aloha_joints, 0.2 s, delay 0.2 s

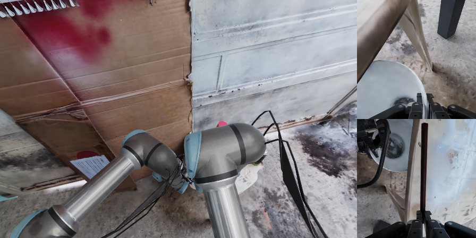R joints 109 -21 105 -164 -110 163, 447 -104 553, -5 -38 -92, 62 -74 27, 7. L joints 60 11 75 -175 -124 -81, 464 18 366, -29 -48 -83, -79 60 -8, 10. Camera 121 -12 1663, 56 11 -82, 11 -99 -6
[1.051, 0.189, 1.305, -3.059, -2.172, -1.416, 0.11, 1.904, -0.361, 1.834, -2.859, -1.916, 2.853, 0.08]

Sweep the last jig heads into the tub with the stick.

[1.051, 0.189, 1.305, -3.059, -2.172, -1.416, 0.00, 1.920, -0.372, 1.847, -2.871, -1.954, 2.878, 0.00]
